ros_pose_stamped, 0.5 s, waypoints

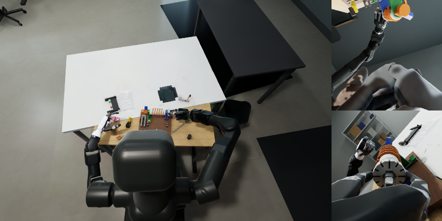R 507 -97 100, 7 100 0, 69 -4 -73, 51, tips -23 98 166, -25 168 181, -27 98 112, -46 102 113, -63 103 107. L 431 235 160, 11 -99 13, 93 14 33, 66, tips 47 96 160, 49 182 162, 42 111 102, 62 113 95, 77 117 89. Camera -27 -37 1125, 47 -3 -88, -4 -100 2
right_pose: {position: {x: 0.5072, y: -0.0975, z: 0.0996}, orientation: {x: -0.664, y: -0.239, z: -0.284, w: 0.649}}
right_gripper: {position: 0.0508}
right_thumb: {thumb_x: -0.0226, thumb_y: 0.0980, thumb_z: 0.1664}
right_index: {index_x: -0.0249, index_y: 0.1679, index_z: 0.1812}
right_middle: {middle_x: -0.0270, middle_y: 0.0976, middle_z: 0.1119}
right_ring: {ring_x: -0.0464, ring_y: 0.1024, ring_z: 0.1135}
right_little: {little_x: -0.0635, little_y: 0.1028, little_z: 0.1071}
left_pose: {position: {x: 0.4311, y: 0.2349, z: 0.1596}, orientation: {x: 0.519, y: 0.410, z: -0.400, w: 0.635}}
left_gripper: {position: 0.0663}
left_thumb: {thumb_x: 0.0474, thumb_y: 0.0959, thumb_z: 0.1597}
left_index: {index_x: 0.0489, index_y: 0.1821, index_z: 0.1618}
left_middle: {middle_x: 0.0420, middle_y: 0.1109, middle_z: 0.1025}
left_ring: {ring_x: 0.0617, ring_y: 0.1128, ring_z: 0.0951}
left_little: {little_x: 0.0774, little_y: 0.1171, little_z: 0.0890}

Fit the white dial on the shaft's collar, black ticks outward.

right_pose: {position: {x: 0.5064, y: -0.0964, z: 0.0996}, orientation: {x: -0.664, y: -0.240, z: -0.284, w: 0.649}}
right_gripper: {position: 0.0709}
right_thumb: {thumb_x: -0.0228, thumb_y: 0.0945, thumb_z: 0.1672}
right_index: {index_x: -0.0251, index_y: 0.1763, index_z: 0.1798}
left_pose: {position: {x: 0.4311, y: 0.2348, z: 0.1596}, orientation: {x: 0.519, y: 0.410, z: -0.401, w: 0.634}}
left_gripper: {position: 0.0714}
left_thumb: {thumb_x: 0.0474, thumb_y: 0.0962, thumb_z: 0.1597}
left_index: {index_x: 0.0490, index_y: 0.1814, index_z: 0.1620}
left_ring: {ring_x: 0.0616, ring_y: 0.1129, ring_z: 0.0950}
